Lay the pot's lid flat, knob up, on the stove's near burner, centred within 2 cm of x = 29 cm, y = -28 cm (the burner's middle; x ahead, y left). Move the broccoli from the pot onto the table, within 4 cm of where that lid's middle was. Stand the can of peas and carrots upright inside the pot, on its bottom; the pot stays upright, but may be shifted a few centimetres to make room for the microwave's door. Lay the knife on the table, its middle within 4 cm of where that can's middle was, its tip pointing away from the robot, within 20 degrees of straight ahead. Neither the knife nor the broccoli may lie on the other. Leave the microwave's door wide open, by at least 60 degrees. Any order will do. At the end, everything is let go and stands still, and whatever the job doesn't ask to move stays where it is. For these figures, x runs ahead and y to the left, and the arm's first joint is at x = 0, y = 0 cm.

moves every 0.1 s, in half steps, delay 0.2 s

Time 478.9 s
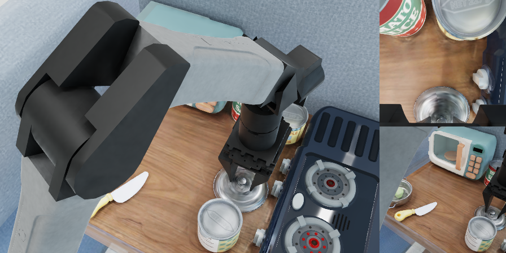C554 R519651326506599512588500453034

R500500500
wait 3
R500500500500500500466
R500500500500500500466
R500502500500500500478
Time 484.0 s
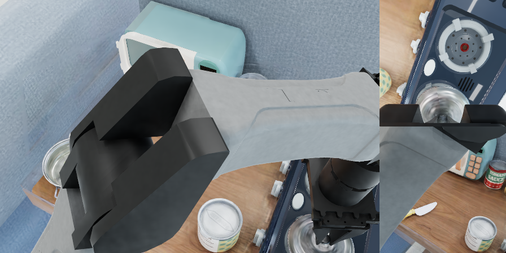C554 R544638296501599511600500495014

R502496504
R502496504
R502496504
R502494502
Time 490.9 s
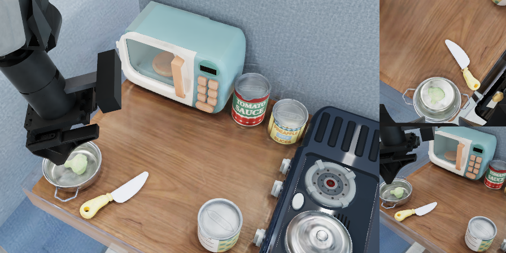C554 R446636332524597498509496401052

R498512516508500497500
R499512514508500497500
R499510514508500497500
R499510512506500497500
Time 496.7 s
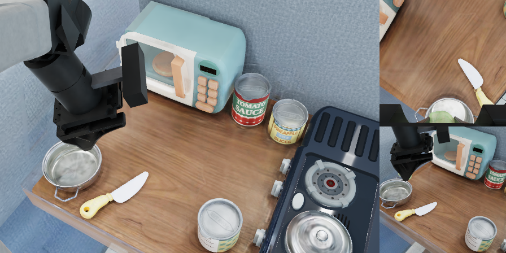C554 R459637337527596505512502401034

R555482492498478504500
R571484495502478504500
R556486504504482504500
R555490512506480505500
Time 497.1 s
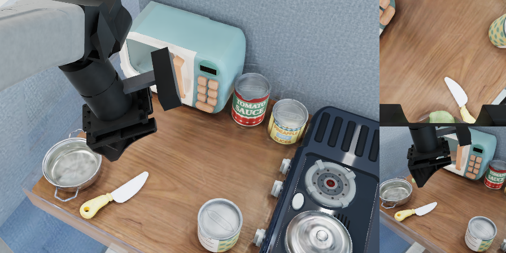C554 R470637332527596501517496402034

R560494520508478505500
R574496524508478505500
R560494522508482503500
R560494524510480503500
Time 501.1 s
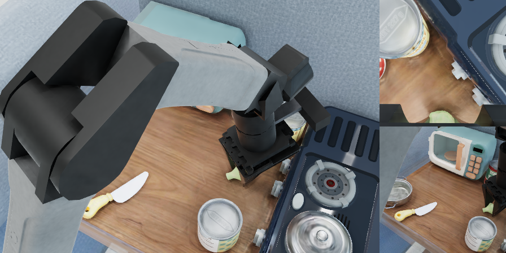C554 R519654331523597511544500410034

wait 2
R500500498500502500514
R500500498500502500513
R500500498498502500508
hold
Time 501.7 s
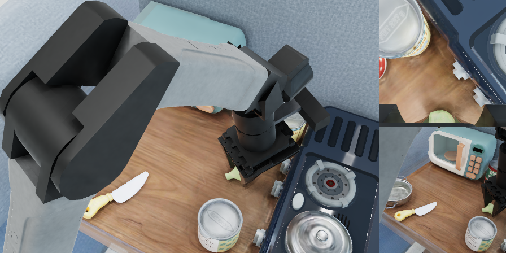C554 R519654331522597511544500410050

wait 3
R500478498
R500458498
R496418496500502498500
R497380494503506494500
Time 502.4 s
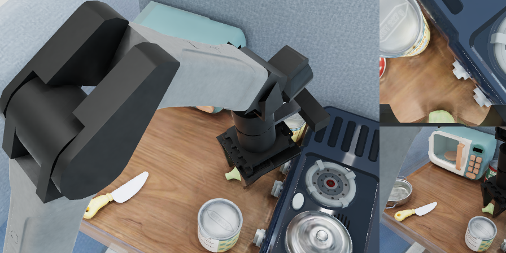C554 R519654331522597510544500410046

R483362472507510489528
R469354451510514483528
R455392427508516483515
R441444410501518488500
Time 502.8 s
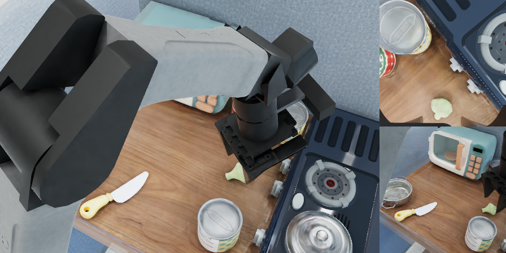C554 R518639330526596514542502409076

R441486408497516492500
R452500421497516492500
R470490439501514486500
R486480456506512481500
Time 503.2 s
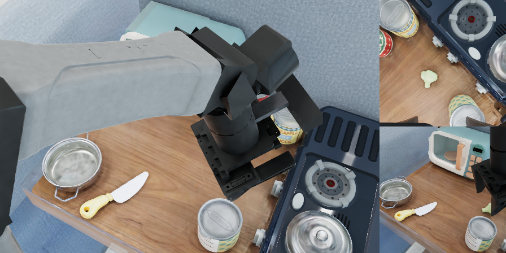C554 R507636315527596511536500407074

R495476467508510479500
R499480474506508481500
R506482482506506482500
R505486486506506484500
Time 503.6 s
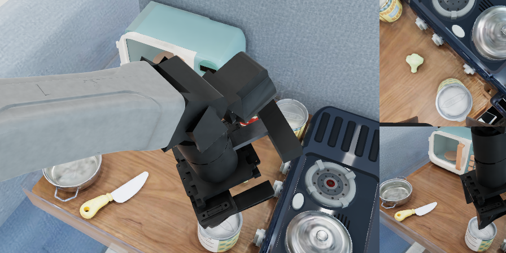C554 R502636309531594511532500405074

R507486489506506484500
R503488486503506486500
R503488486503506486500
R506490484503508486500
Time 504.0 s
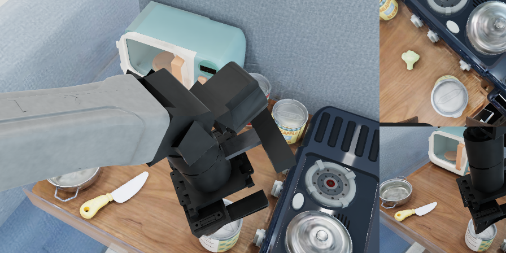C554 R501637307533594511531500405074

R506490484505508486500
R507486491505506486500
R511482495505504486500
R512480499503504486500
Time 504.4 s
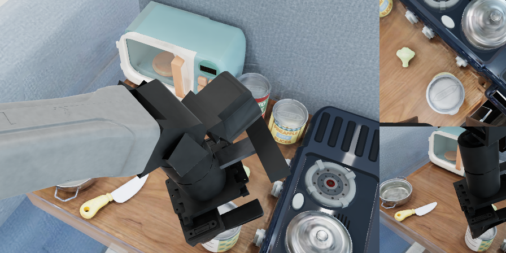C554 R500638304534594510529500404074

R512482499503504488500
R510482499503504488500
R510482499503504488500
R508486499503502490500
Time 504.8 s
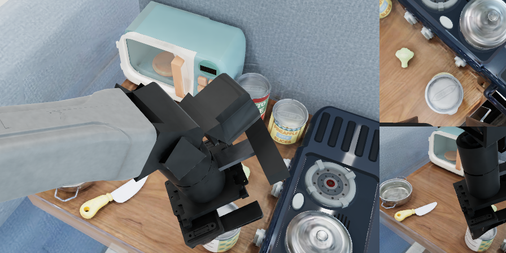C554 R500638304535593511529500404074

R504492500501502494500
hold
hold
hold
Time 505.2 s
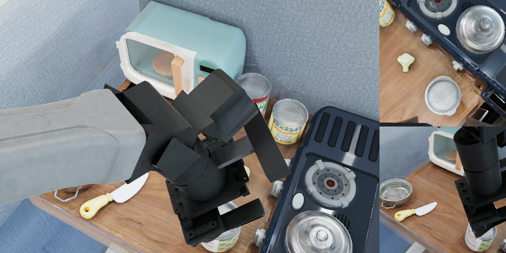C554 R502635304540591511527500404074

hold
hold
R502518500
R504536500
R512548503
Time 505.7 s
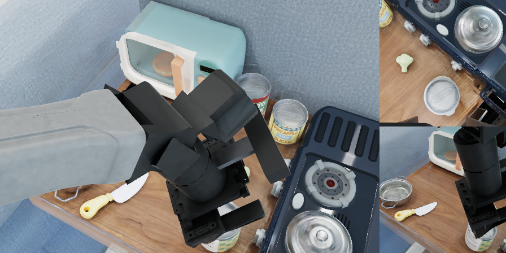C554 R502636304540591511527500404074

R517548508
R523538510
R527526511
R527518509
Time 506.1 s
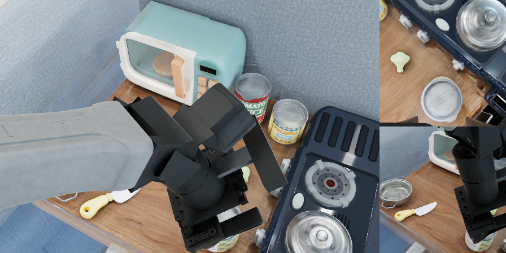C554 R502642304540591510527499404074

R523516506
R523512506
R525510507
R523506508
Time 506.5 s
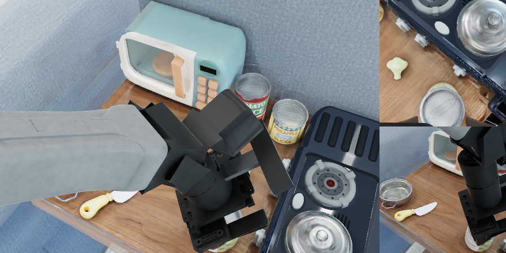C554 R505645305540591510526499403074

R523502510
R525498513502494500500
R527496513504494500500
R527496515504494498500
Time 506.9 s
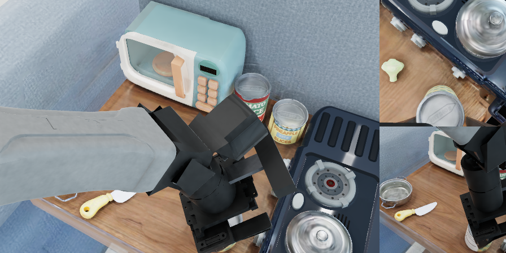C554 R506646305539591509526499403074

R523496514504494500500
R518496516504494500500
R517496514
R515496514
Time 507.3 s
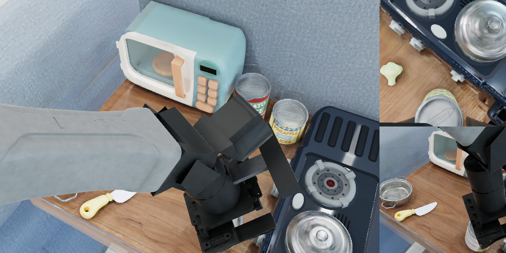C554 R507646305540591509526498403074

R515496514
R515496514
R513496511
R505496509
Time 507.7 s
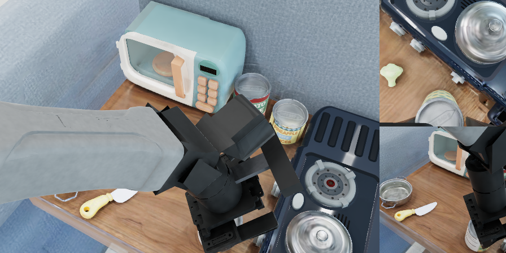C554 R509646305540591510526499404074

R500498504
R498500502
hold
hold
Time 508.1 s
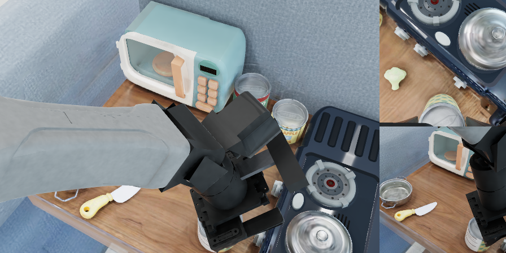C554 R510646306540591511528500404074

hold
R500502498498502500460
R500502498498502500460
R498502498498502500460
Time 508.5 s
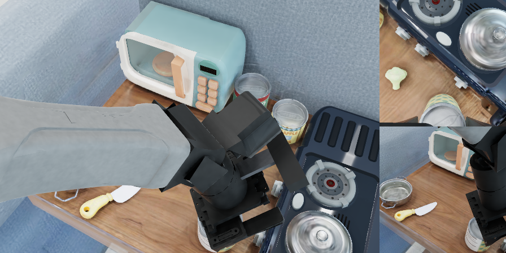C554 R510646306540591512528500404064

R498502498498502500460
R498502498498502500460
hold
R496480500
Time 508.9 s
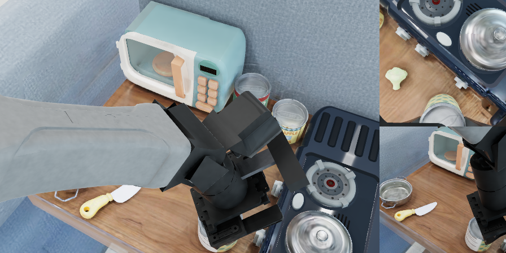C554 R510646307540591512528500404064

R494458501
R485418505500506502490
R476386504500512500490
R447394511498516500490
R418418514496520502490
R401454508493524507490
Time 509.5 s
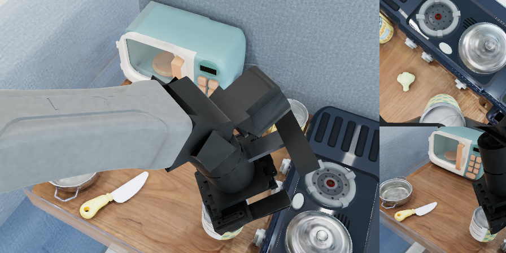C554 R509630312543589514525503403064

R395480501489528509490
R403486502491532505490
R409486509494532499490
R412484511496532498490
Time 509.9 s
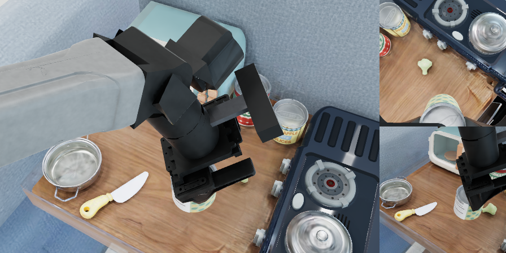C554 R496628316540591508519501402064

R416484512498534496490
R420484512498534496490
R422484514499534494490
R422488516498534496490
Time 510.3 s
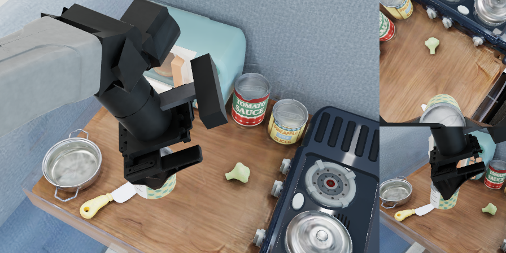C554 R481628322540592504509500400064

R424494514496534496490
R424500512494536497490
R424498512494534495490
R426496513494534495490
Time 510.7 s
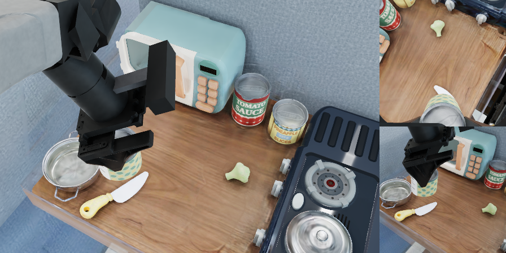C554 R468627328540592501498502400064

R433500511494532495490
R443504506494530495490
R452506501494526495490
R460504500496522496490
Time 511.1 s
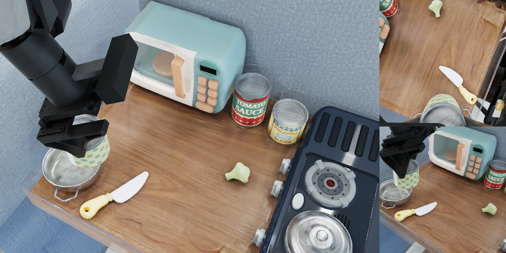C554 R455628335540592496486502401064

R466502497496518496490
R479506494496516498490
R487510489494512497490
R491514487494510499490
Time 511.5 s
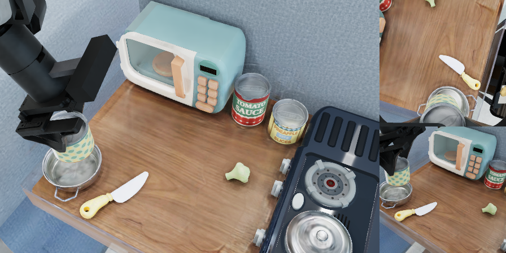C554 R449630337541591493477502403064

R489514487494508499490
R487516487494506499490
R487518487496504500490
R489518487496504500490
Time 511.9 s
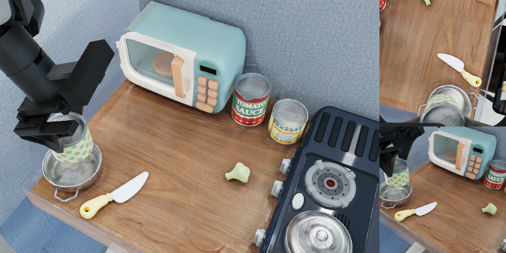C554 R449632337541591491474502404064

R491514485
R492514481494502501490
R492514481494500501490
R492512481494500501490
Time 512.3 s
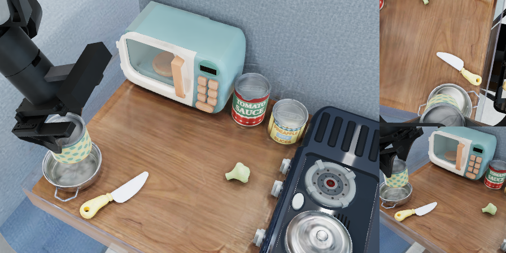C554 R449632338541591490472502404064

R492512481494500501490
R493510485
R495504491
R498502496
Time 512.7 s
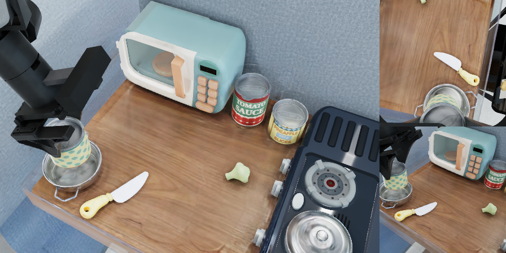C554 R448634336541590488472500404064

hold
hold
hold
R500508500
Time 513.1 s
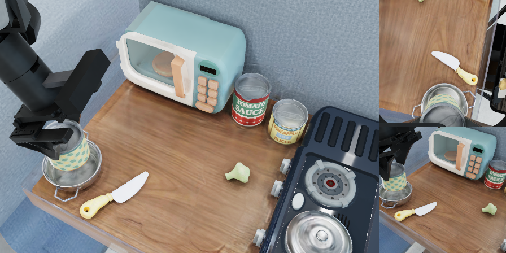C554 R448634335540591488472499404064

R500516502
R500524504
R499528508
R499528512
R499528514
R499528514
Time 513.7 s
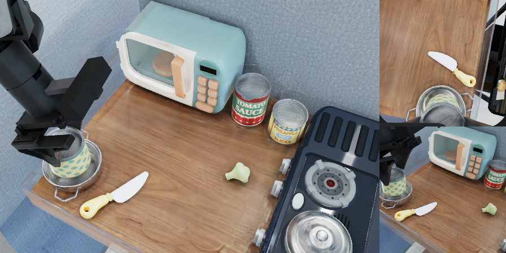C554 R448638334541590485472497404064

R499526514
R499520514
R499516514
R499516514
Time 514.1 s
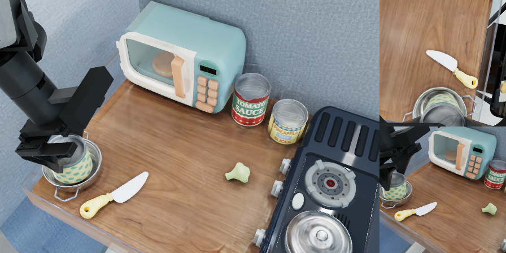C554 R448642333541590485472497404064

R499516512
R499516510
R499514510
R499512510
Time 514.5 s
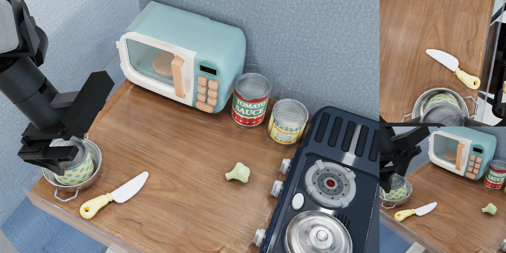C554 R448644334541590486472498404064

R499508510
R499506512
R499504512
R499504510
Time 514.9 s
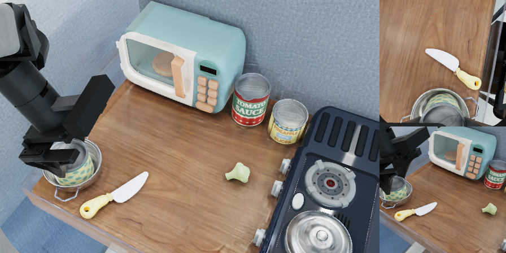C554 R448645334541590486472498404064

R499504510
R499502508
R499502506
hold
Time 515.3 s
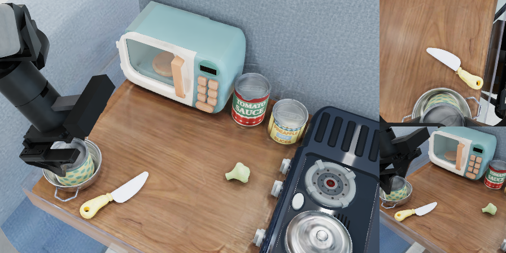C554 R448645334540591487472499404064

hold
hold
R500500502500500500514
R500500502500500500511
